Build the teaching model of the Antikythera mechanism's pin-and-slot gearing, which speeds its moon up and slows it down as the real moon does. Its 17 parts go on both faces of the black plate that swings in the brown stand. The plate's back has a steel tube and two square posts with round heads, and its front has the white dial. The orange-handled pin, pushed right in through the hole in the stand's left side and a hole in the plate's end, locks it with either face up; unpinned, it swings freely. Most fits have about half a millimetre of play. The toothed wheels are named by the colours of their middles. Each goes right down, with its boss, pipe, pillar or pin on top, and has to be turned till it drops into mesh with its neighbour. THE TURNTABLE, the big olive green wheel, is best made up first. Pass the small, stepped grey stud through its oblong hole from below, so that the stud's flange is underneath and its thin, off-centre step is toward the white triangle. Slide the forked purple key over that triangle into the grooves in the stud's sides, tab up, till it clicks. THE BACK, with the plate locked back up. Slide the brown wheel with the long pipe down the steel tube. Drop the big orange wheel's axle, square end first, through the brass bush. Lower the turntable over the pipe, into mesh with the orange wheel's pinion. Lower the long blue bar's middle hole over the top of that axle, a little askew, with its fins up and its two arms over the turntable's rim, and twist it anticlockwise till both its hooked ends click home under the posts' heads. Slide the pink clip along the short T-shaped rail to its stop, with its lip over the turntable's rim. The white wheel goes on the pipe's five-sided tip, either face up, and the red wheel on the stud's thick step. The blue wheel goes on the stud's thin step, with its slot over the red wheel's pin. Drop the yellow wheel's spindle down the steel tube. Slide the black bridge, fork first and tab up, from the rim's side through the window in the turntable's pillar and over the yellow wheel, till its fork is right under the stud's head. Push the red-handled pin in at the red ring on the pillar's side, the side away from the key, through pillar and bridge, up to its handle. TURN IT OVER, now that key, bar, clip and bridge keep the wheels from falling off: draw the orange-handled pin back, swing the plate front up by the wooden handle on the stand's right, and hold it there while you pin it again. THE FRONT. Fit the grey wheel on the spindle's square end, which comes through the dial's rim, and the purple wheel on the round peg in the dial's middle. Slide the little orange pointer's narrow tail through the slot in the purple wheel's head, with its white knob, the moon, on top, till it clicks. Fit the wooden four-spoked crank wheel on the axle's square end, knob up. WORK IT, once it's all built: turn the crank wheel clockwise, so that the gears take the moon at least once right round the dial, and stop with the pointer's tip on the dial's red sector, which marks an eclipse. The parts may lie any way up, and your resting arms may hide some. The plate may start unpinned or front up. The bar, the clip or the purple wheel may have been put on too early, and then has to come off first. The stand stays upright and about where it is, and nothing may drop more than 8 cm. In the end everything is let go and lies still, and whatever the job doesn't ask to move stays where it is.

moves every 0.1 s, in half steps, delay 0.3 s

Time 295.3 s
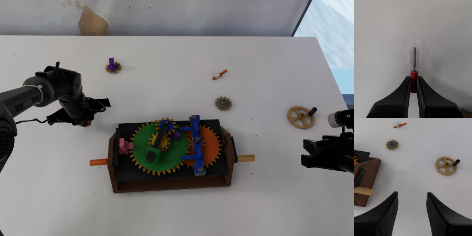C558 R579624314484574565598502521039 L437665348492599514592502539009

L504484509
L505484511
L504486509
L503492505
hold
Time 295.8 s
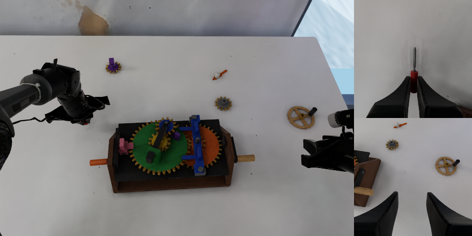C558 R579624314484574565598502521039 L437663349492599514592502539009

hold
hold
R463498515496478502500 L514480496503520501492
R429496532494458505500 L526460490505540502492
R397498540491442509500 L536446483508558503492
R383504538487436510500 L544444477508568503492
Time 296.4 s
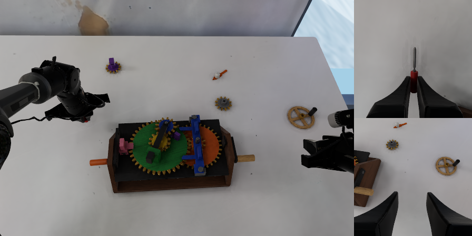C558 R579623314484574565597501523039 L438662349492598516593501537009

R372508530486434513500 L545450470507572506492
R369510522486434513500 L544456468505572506491
R364514512486434513500 L543462464504572509492
R359516503486434513500 L542468462504572509492
R356518491485434511500 L542472462504572509492
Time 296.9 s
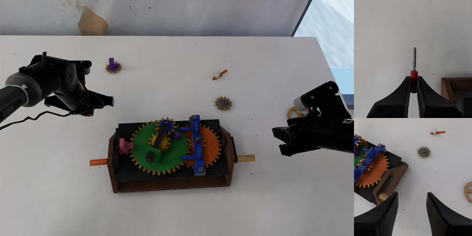C558 R558623323456576547580508560039 L446648346500597525600502492009

R357520484485436511500 L541476461504572509492
R371522475487442510500 L538480460505572511492
R383522469487448510500 L538482458505572511492
R394522464489454510500 L538486458505572511491
R401520463489456510500 L538490458505572511491
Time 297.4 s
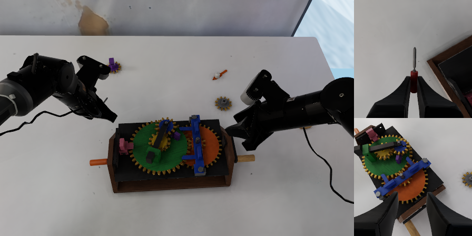C558 R530626323437576518546518587039 L454641340508596527583509445009

R411518462491460509500 L537494456505572511491
R422518462490464507500 L536496454505572511491
R440514467490472507500 L534500455504572509491
R456510472492480506500 L533504453504572509491
R473506480494488505500 L533508453504572509491
